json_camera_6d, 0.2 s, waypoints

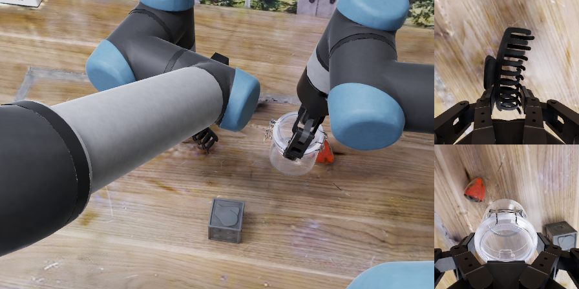R 132 -17 808, -17 50 85, -36 77 -52, 79. L -71 -53 920, 0 56 83, -53 70 -48, 34. Camera 796, 0 -56 -83
{"right": {"position": [0.132, -0.017, 0.808], "rotation": [0.916, 0.396, -0.054, -0.364, 0.770, -0.525], "gripper": 0.079}, "left": {"position": [-0.071, -0.053, 0.920], "rotation": [0.848, 0.438, -0.298, -0.529, 0.702, -0.477], "gripper": 0.034}}

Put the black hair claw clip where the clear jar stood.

{"right": {"position": [0.119, -0.067, 0.860], "rotation": [0.917, 0.394, -0.056, -0.363, 0.770, -0.524], "gripper": 0.039}, "left": {"position": [-0.144, -0.033, 0.906], "rotation": [0.849, 0.438, -0.297, -0.529, 0.703, -0.476], "gripper": 0.000}}
